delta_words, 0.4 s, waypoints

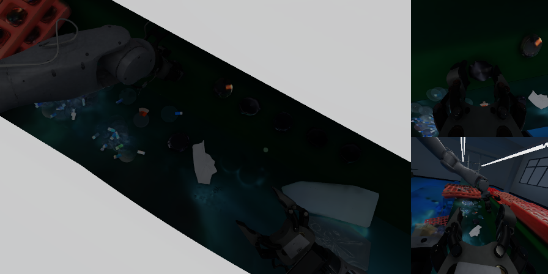R 87 682 36, -71 -26 66, 70 -17 69, 78. L -81 901 385, 33 90 28, 76 -8 -64, 52. Camera 933, 0 97 23, 100 0 0

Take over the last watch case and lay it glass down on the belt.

R open 1 L right 1 down 11 tipaway 3 tipleft 3 close 22
